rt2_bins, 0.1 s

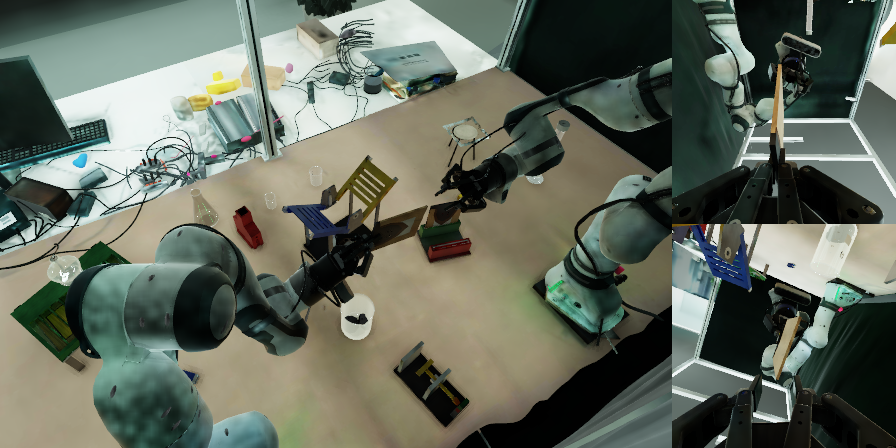R 272 -189 347, -8 100 5, -93 -6 -37, 40. L 264 21 342, -2 -90 43, 100 -1 1, 6. Camera -189 381 1154, 52 -29 -80, -49 -87 0

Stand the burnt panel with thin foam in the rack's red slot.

0 128 121 128 127 120 129 140 126 117 130 137 126 126 255
